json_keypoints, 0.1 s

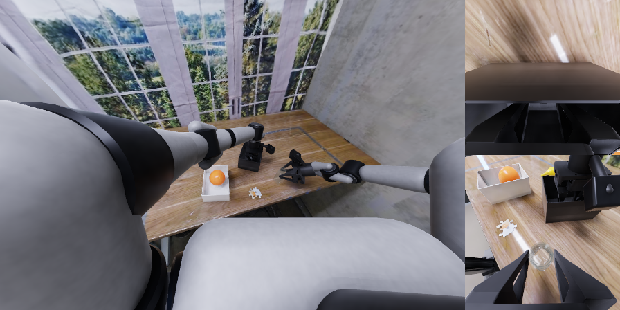R 432 -183 67, 28 73 -62, 93 -37 -1, 43. L 570 -55 27, 0 1 -100, -96 28 0, 45. Base. Camera 63 63 571, 69 -1 -72, -1 -100 1
{"right": {"points": [397.8, -271.4, 141.1, 402.6, -171.8, 67.4, 461.1, -194.8, 66.9]}, "left": {"points": [570.4, -55.9, 147.0, 539.3, -46.0, 27.1, 601.5, -64.3, 27.0]}, "base": [0.0, 0.0, 0.000]}

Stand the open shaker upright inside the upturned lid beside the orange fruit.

{"right": {"points": [397.0, -271.3, 142.5, 406.3, -173.4, 68.8, 455.4, -192.6, 68.3]}, "left": {"points": [569.3, -56.9, 149.2, 537.9, -47.3, 29.1, 601.4, -66.2, 29.3]}, "base": [0.0, 0.0, -0.001]}
